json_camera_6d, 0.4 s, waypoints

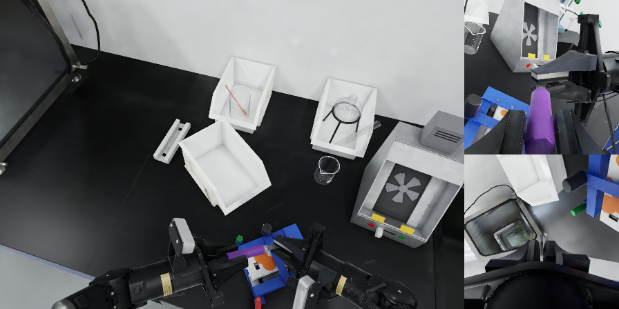R 95 184 620, -76 -31 57, -6 91 42, 3. L 8 193 587, 93 -17 34, 38 40 -83, 17. Camera 790, 1 -54 -84
{"right": {"position": [0.095, 0.184, 0.620], "rotation": [0.649, -0.283, 0.706, -0.057, 0.908, 0.416], "gripper": 0.003}, "left": {"position": [0.008, 0.193, 0.587], "rotation": [-0.004, -0.901, -0.435, 0.378, 0.401, -0.834], "gripper": 0.017}}

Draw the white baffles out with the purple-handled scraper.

{"right": {"position": [0.095, 0.184, 0.620], "rotation": [0.649, -0.285, 0.706, -0.056, 0.907, 0.417], "gripper": 0.030}, "left": {"position": [0.008, 0.194, 0.588], "rotation": [-0.004, -0.900, -0.435, 0.378, 0.402, -0.834], "gripper": 0.000}}
